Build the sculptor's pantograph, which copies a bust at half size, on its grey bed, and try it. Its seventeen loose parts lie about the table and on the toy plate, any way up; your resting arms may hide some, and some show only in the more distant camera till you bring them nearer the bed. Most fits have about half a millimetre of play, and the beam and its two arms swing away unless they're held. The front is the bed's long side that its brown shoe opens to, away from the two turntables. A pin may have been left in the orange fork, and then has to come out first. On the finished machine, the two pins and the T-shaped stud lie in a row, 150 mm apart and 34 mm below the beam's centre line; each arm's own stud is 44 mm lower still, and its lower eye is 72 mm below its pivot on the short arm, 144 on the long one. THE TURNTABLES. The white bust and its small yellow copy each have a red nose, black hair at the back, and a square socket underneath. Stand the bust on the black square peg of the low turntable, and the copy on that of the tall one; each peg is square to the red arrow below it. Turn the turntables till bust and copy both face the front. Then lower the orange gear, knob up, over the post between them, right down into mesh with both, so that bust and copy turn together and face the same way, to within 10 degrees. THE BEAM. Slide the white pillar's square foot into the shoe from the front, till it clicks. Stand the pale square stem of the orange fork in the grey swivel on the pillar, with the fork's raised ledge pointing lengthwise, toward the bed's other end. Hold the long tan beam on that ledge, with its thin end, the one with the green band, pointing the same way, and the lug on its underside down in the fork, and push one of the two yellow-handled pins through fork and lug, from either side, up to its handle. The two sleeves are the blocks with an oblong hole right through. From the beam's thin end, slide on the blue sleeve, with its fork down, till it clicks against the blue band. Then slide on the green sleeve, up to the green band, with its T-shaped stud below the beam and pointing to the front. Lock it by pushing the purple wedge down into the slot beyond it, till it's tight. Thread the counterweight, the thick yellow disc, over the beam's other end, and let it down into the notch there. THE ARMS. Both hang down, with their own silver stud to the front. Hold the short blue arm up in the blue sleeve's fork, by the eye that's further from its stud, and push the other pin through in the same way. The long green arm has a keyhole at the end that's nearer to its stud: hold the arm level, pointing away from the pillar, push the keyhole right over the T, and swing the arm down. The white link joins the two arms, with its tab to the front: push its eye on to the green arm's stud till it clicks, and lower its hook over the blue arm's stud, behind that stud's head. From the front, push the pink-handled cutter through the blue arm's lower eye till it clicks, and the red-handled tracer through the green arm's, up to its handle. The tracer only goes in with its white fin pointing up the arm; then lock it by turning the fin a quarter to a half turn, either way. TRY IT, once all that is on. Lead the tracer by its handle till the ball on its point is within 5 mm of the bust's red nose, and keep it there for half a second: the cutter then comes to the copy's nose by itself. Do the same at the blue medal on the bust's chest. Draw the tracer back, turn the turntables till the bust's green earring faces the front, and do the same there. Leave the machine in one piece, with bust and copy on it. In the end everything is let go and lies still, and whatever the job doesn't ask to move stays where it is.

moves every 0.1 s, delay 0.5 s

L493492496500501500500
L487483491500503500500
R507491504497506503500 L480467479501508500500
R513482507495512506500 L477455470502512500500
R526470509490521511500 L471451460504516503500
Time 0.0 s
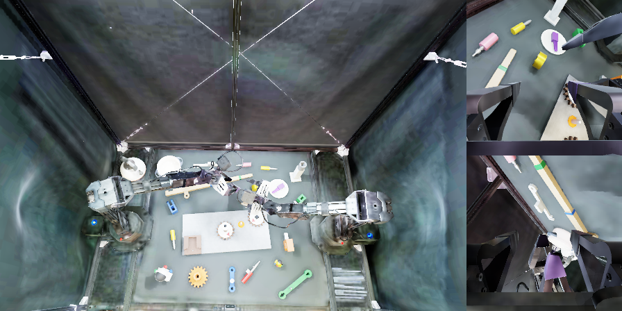C563 R512778347443556560462548421061 L505778351574566514450539577061

R535460509486528514500 L466452452506519505500
R545458500479532516500 L459456447507521508500
R552461491473534516500 L455459449509521509500
R554466476467531514500 L448464455510520510500
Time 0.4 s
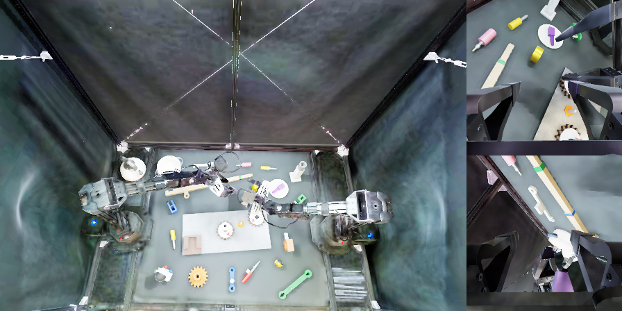C563 R514777347446557562457545421061 L499771346573568509454538580061

R554472465464528512500 L444467460511519510500
R548475453464521510500 L438473467512518511500
R544478446464515508500 L435479472513517512500
R537479445467509506500 L435486480514515512500
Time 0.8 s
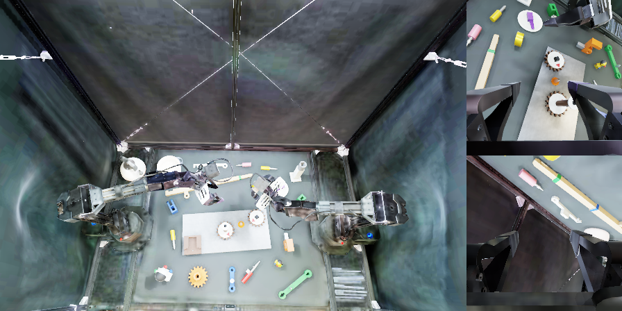C563 R530765349461564566425519436061 L484758330566575498471528591061

R531479446470505505500 L436493485513513512500
R525481454476501504500 L445501491512511512500
R519482461480499504500 L453506494510510511500
R513486472486499503500 L466507497507508508500
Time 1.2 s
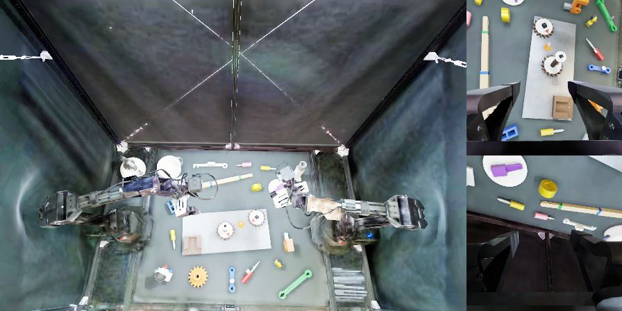C563 R547758336468582547410490457061 L465750319555584496486515598061

R509488480490499502500 L476506498505506506500
R503492489494499501500 L488505498503503504500
R499495495 L495504498502502503500
R497496500 L500503498
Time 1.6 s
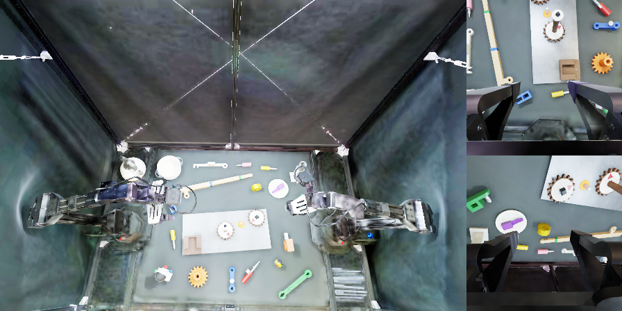C563 R559753318466592518409472469061 L444747315542591502499498600061

R497496501 L501503498
R497497501 L501502498
R496496501 L501502498
R496496501 L502502498
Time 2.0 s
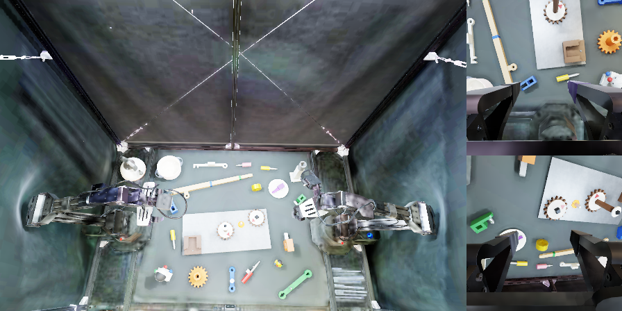C563 R563750311464593508410467471061 L435748315537593505504493600061

R497497500 L502502498
R497497500 L502502498
R497497501 L502502498
R497497501 L502502498
R496497501 L502502498
R496497501 L502502498
R497497501 L502502498
R497497500 L502502498
R496497501 L502502498
R496497501 L502501498
R497497500 L502502498
R497497500 L502502498
R496497501 L502502498
R496497501 L502502498
R496498500 L502502498
R497497500 L502501498
R497497500 L501501498
R496498501 L502501499
R496498501 L502501500
R496497501
R497497500
